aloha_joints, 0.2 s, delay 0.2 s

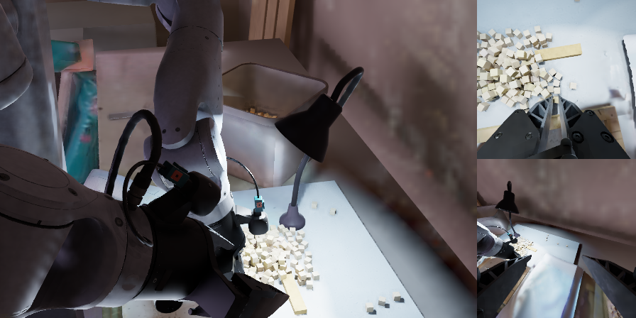R joints 14 57 -9 -129 55 31 50, 251 -389 286, 75 34 -57, 40 -92 -1, 82. L joints 10 -95 28 -94 -153 -11 66, 295 -128 14, 29 -5 -96, -17 -99 0, 8. Camera 151 -793 655, 18 84 -51, 98 -21 0
[0.170, -1.651, 0.489, -1.643, -2.674, -0.186, 1.149, 0.10, 0.239, 1.000, -0.162, -2.251, 0.956, 0.541, 0.877, 0.99]

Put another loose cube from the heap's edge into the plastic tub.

[0.147, -1.643, 0.473, -1.674, -2.688, -0.189, 1.170, 0.00, 0.239, 1.000, -0.162, -2.251, 0.956, 0.541, 0.877, 0.99]
